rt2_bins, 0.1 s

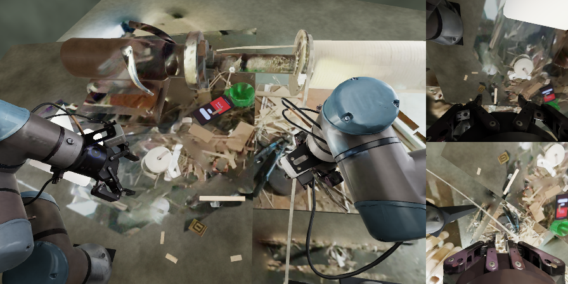R 303 -195 219, 16 -10 -98, 83 56 8, 23. L 240 246 199, 7 -43 -90, 99 14 1, 88. Camera 56 -22 759, 47 12 -87, 12 -99 -7

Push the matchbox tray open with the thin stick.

0 123 145 114 132 133 112 189 121 117 117 129 129 105 0
